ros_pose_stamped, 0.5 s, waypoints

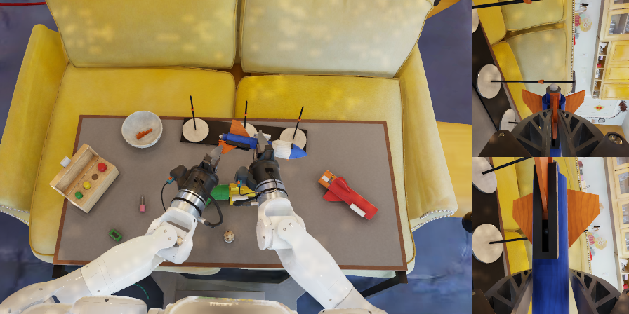R 515 -55 385, 94 18 -27, 30 -13 95, 30. L 477 50 404, 92 -35 -17, 14 -12 98, 3. Camera -14 3 1459, 41 0 -91, 5 -100 2
right_pose: {position: {x: 0.5149, y: -0.0546, z: 0.3847}, orientation: {x: 0.561, y: 0.567, z: 0.498, w: 0.340}}
right_gripper: {position: 0.0299}
left_pose: {position: {x: 0.4766, y: 0.0502, z: 0.4036}, orientation: {x: 0.642, y: 0.416, z: 0.381, w: 0.519}}
left_gripper: {position: 0.0026}

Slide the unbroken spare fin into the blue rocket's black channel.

right_pose: {position: {x: 0.5152, y: -0.0552, z: 0.3847}, orientation: {x: 0.562, y: 0.566, z: 0.497, w: 0.340}}
right_gripper: {position: 0.0000}
left_pose: {position: {x: 0.4748, y: 0.0364, z: 0.4022}, orientation: {x: 0.642, y: 0.416, z: 0.381, w: 0.518}}
left_gripper: {position: 0.0000}
